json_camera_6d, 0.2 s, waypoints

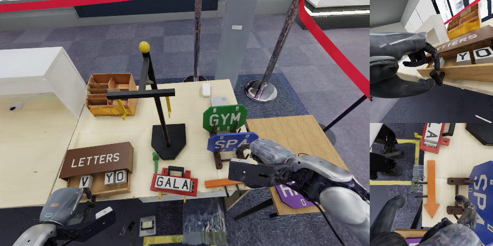R 170 126 478, -29 57 77, -10 -82 56, 77, tips 72 58 132, 64 161 132, 38 110 68, 21 117 74, -1 120 70. L -316 265 543, 2 40 92, 16 91 -39, 23, tips 54 -109 131, 42 -142 135, 17 -115 74, -1 -124 83, -22 -128 77. Camera 638, -3 -58 -82
{"right": {"position": [0.170, 0.126, 0.478], "rotation": [-0.953, -0.084, -0.292, -0.100, -0.820, 0.564], "gripper": 0.077, "thumb": [0.072, 0.058, 0.132], "index": [0.064, 0.161, 0.132], "middle": [0.038, 0.110, 0.068], "ring": [0.021, 0.117, 0.074], "little": [-0.001, 0.120, 0.070]}, "left": {"position": [-0.316, 0.265, 0.543], "rotation": [0.988, -0.150, 0.045, 0.156, 0.906, -0.393], "gripper": 0.023, "thumb": [0.054, -0.109, 0.131], "index": [0.042, -0.142, 0.135], "middle": [0.017, -0.115, 0.074], "ring": [-0.001, -0.124, 0.083], "little": [-0.022, -0.128, 0.077]}}

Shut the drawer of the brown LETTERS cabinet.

{"right": {"position": [0.170, 0.126, 0.478], "rotation": [-0.953, -0.085, -0.292, -0.100, -0.820, 0.564], "gripper": 0.078, "thumb": [0.072, 0.060, 0.133], "index": [0.064, 0.162, 0.132], "middle": [0.038, 0.110, 0.068], "ring": [0.021, 0.117, 0.074], "little": [-0.001, 0.120, 0.070]}, "left": {"position": [-0.320, 0.243, 0.558], "rotation": [0.988, -0.151, 0.039, 0.155, 0.907, -0.391], "gripper": 0.023, "thumb": [0.054, -0.109, 0.131], "index": [0.042, -0.142, 0.135], "middle": [0.017, -0.115, 0.074], "ring": [-0.001, -0.124, 0.083], "little": [-0.022, -0.128, 0.077]}}
